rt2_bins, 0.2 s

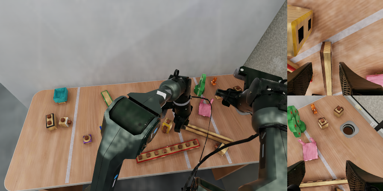R 243 -310 197, 44 -29 -85, -54 -84 0, 59. L 269 -164 46, -12 -23 -97, 88 -48 0, 40. Camera -31 33 657, 59 -6 -80, -10 -100 0

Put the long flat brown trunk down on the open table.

0 128 128 128 128 128 128 103 127 125 118 128 128 128 159
